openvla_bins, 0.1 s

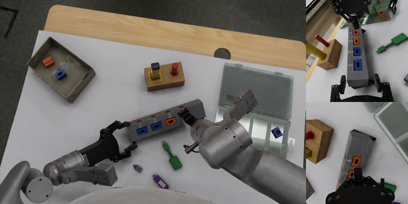R 85 49 885, -18 -12 98, 57 79 20, 0. L -67 91 906, 79 -38 49, 27 92 28, 59. Camera 944, 0 -25 -97

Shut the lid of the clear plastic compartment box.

140 124 129 126 130 120 0 127 130 122 128 128 128 217
